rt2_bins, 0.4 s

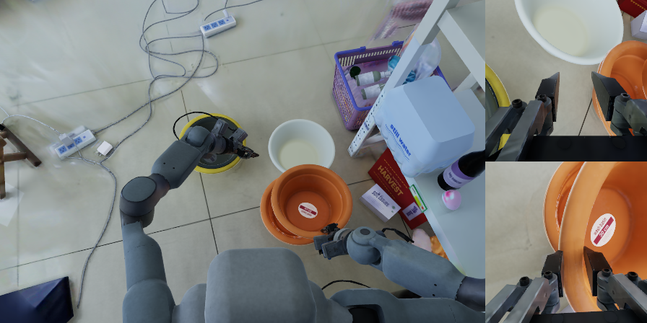R 297 -272 271, 35 16 -92, 90 21 38, 21. L 644 -49 230, 15 -69 -71, -72 -57 40, 34. Camera -6 25 1576, 42 -2 -91, -4 -100 0

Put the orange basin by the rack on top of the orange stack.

0 138 136 127 128 129 141 255 128 128 128 128 128 128 167
